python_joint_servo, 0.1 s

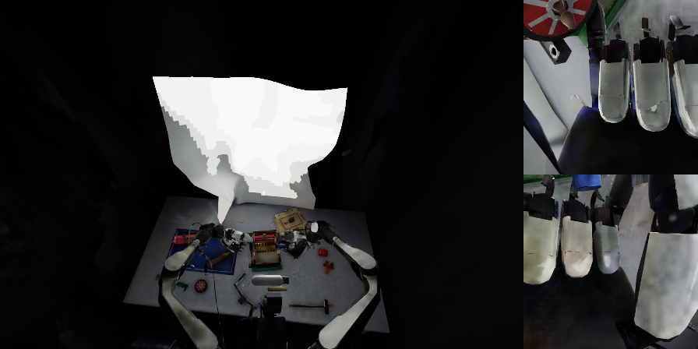R joints -26 -74 93 -147 65 -117, 474 -109 73, 74 52 -43, 50 -1 86, 18, tips 44 94 68, 46 49 74, 26 76 6, 41 75 -7, 54 72 -21. L joints 30 -80 104 -44 43 6, 459 60 69, 22 -98 4, 25 1 -97, 70, tips 42 -119 71, 42 -23 75, 25 -71 7, 30 -78 -18, 50 -69 -22. Camera -42 23 1209, 64 -3 -77, -3 -100 1
right.servo_j([-0.462, -1.299, 1.630, -2.564, 1.128, -2.035])
right.gripper.move(0.018)
right.move_thumb(0.044, 0.094, 0.068)
right.move_index(0.046, 0.049, 0.074)
right.move_middle(0.026, 0.076, 0.006)
right.move_ring(0.041, 0.075, -0.007)
right.move_little(0.054, 0.072, -0.021)
left.servo_j([0.517, -1.398, 1.822, -0.764, 0.750, 0.110])
left.gripper.move(0.070)
left.move_thumb(0.042, -0.119, 0.071)
left.move_index(0.042, -0.023, 0.075)
left.move_middle(0.025, -0.071, 0.007)
left.move_ring(0.030, -0.078, -0.018)
left.move_little(0.050, -0.069, -0.022)

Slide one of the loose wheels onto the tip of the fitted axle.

right.gripper.move(0.000)
left.servo_j([0.517, -1.398, 1.823, -0.764, 0.751, 0.110])
left.gripper.move(0.076)
left.move_index(0.042, -0.024, 0.075)
